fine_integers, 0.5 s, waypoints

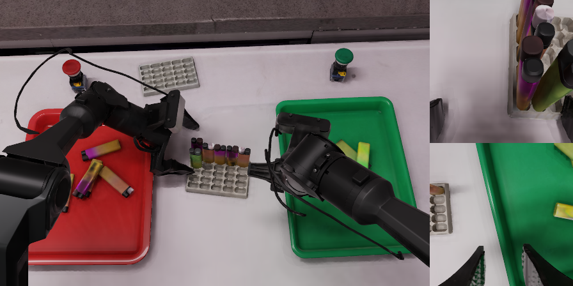R 277 -153 129, 28 -9 -96, -23 -97 2, 30. L 397 27 20, -12 -71 -70, -99 13 4, 99. Camera -2 0 871, 43 -2 -90, -6 -100 0
27660,-15298,12907,30346,-3461,4510,3044,39700,2701,2048,16239,-18219,6440,9935

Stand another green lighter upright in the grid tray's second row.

26836,-21875,11096,29043,-14430,1665,2944,39611,2888,1739,16203,-18411,6236,9967
